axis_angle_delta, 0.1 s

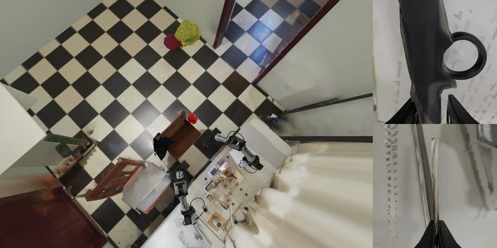R 338 -414 39, 39 1 -92, -11 -99 -6, 5. L 390 293 37, 0 10 -100, -100 5 0, 27. Camera 7 -146 1779, -16 16 -97, 71 70 0

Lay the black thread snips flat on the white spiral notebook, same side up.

right position: 1.3 -1.4 3.5; rotation: -0.57 -0.82 0.00 6.0; gripper: 0.0
left position: 0.3 0.4 2.4; rotation: 0.01 -0.99 -0.15 3.5; gripper: 2.2
